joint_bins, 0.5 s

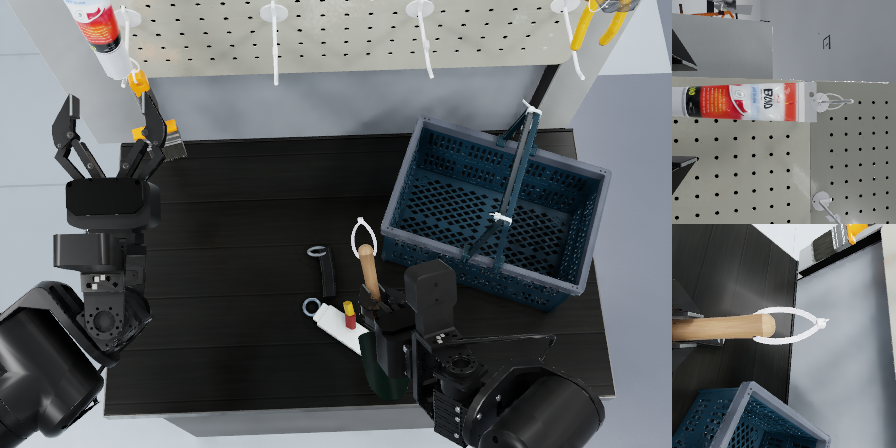R joints 13 -18 15 -131 -43 58 -25, 408 -80 213, 71 32 -62, 30 -94 -14, 16. L joints -28 52 -54 -116 37 -12 52, 552 185 497, 95 -4 32, -4 -100 1, 66. Camera 147 -12 1186, 35 -2 -94, -7 -100 0

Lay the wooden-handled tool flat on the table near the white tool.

100 153 140 176 106 123 104 0 128 128 129 130 127 126 128 155
